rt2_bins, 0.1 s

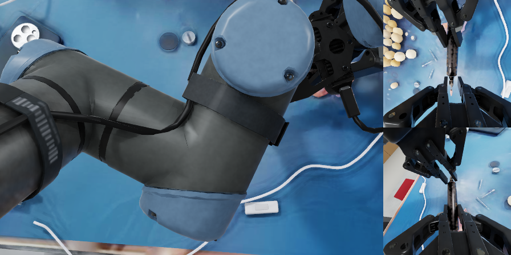R 417 -80 77, -45 52 -73, 89 36 -29, 24. L 379 0 79, 22 -1 -97, -90 -37 -20, 23. Camera 148 16 723, 27 9 -96, 8 -99 -7

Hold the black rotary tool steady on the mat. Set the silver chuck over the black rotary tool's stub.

0 128 128 128 128 128 128 255 128 129 127 128 128 128 182
